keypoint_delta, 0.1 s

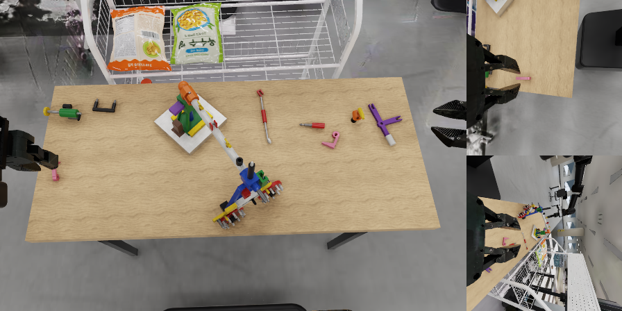R 402 608 328, -92 24 30, 31 1 95, 37. L -447 778 294, -1 99 11, -99 0 -11, 27. Camera 846, 0 92 38, 100 0 0

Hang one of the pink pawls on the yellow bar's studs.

R500497501499500496501500504 L500500500504500500495500499
